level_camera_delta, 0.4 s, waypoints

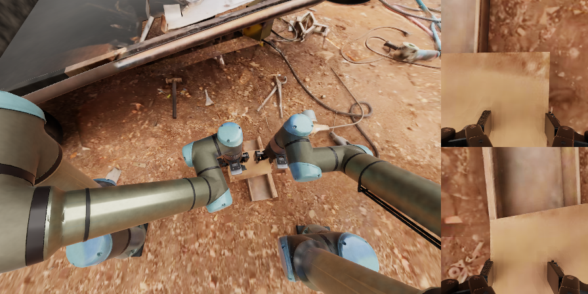R 194 691 249, -12 99 -1, -99 -13 -5, 61. L 48 697 232, 9 100 1, -98 9 -19, 61. Camera 759, -2 90 43, 100 2 0

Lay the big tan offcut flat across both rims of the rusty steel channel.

R513499498500499501499 L522497496501499499499
